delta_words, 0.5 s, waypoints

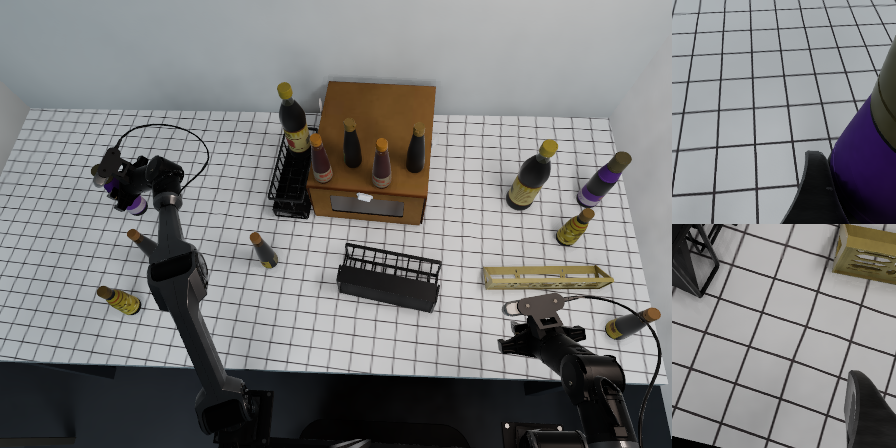R 275 851 182, -9 86 51, 99 1 16, 24. L -628 871 549, -84 51 18, 21 0 98, 46. Camera 1029, -9 90 43, 100 10 0

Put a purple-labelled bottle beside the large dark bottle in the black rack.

R right 0 open 1 L right 140 up 58 away 52 tipnear 1 cw 33 close 45
